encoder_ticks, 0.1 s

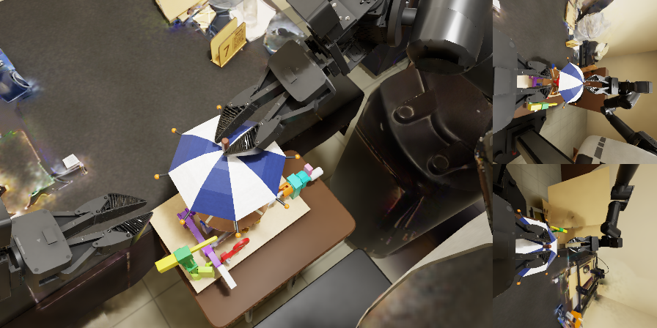R joints -28 -31 28 -134 -21 62 54, 366 53 290, 5 86 -50, 100 -6 0, 20. L joints -3 72 -13 -107 42 4 -67, 368 200 241, 0 -89 -46, -100 0 0, 16. Camera 134 182 787, 35 -24 -91, -58 -82 0
1727,1693,2368,526,1806,2750,2664,20,2013,2866,1899,826,2529,2089,1283,16

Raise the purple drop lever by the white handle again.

1741,1667,2328,487,1785,2766,2680,21,2059,2892,1928,841,2580,2037,1249,17
